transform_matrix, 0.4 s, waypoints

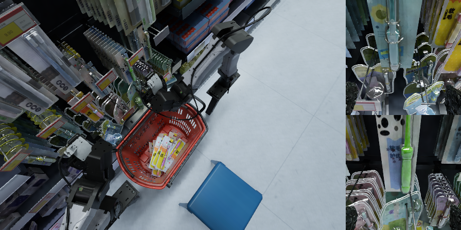R 243 -59 573, 98 0 -22, 0 -100 1, 85. L 218 284 604, 91 -1 -42, -1 -100 0, 83. Camera -117 162 1239, 24 -27 -93, -75 -66 0
right matrix: 0.221 0.003 0.975 0.243 0.014 -1.000 0.000 -0.059 0.975 0.014 -0.221 0.573; gripper: 0.085
left matrix: 0.419 -0.013 0.908 0.218 -0.009 -1.000 -0.010 0.284 0.908 -0.004 -0.419 0.604; gripper: 0.083

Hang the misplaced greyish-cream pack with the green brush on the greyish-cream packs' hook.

right matrix: 0.193 -0.015 0.981 0.226 0.002 -1.000 -0.016 -0.100 0.981 0.005 -0.193 0.586; gripper: 0.084
left matrix: 0.419 -0.013 0.908 0.218 -0.010 -1.000 -0.010 0.284 0.908 -0.005 -0.419 0.604; gripper: 0.084
